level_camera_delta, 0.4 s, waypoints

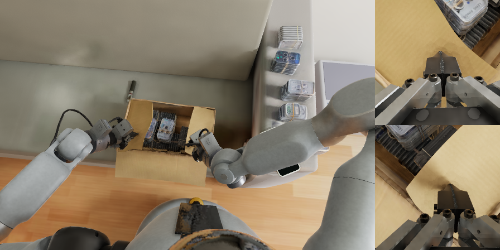R 31 947 231, -27 87 42, 84 0 54, 0. L -202 950 275, 47 81 34, 58 1 -82, 0. Camera 1101, 0 95 31, 100 0 0

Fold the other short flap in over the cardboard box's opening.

R497507502501498500500 L503507503499499500500
